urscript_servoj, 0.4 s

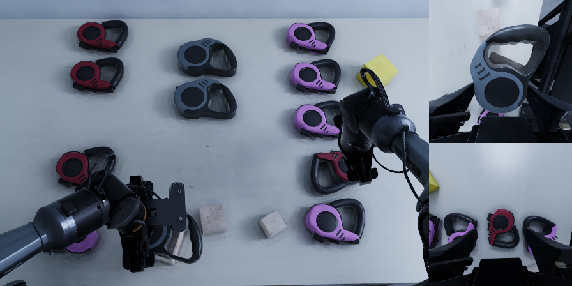R joints 12 101 -60 -17 57 105, 306 -303 92, 2 -26 -97, -100 -8 0, 99. L joints -47 83 -42 -7 50 44, 147 119 107, 0 -9 -100, -100 -8 1, 99. Camera 1 5 851, 40 -2 -92, 0 -100 2
servoj([0.2148, 1.7683, -1.0435, -0.2989, 0.9927, 1.8367]) # right
rq_move(3) # right
servoj([-0.8207, 1.4466, -0.7260, -0.1248, 0.8784, 0.7646]) # left
rq_move(3) # left

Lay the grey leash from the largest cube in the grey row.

rq_move(0) # right
servoj([-0.8205, 1.4464, -0.7262, -0.1251, 0.8796, 0.7647]) # left
rq_move(131) # left
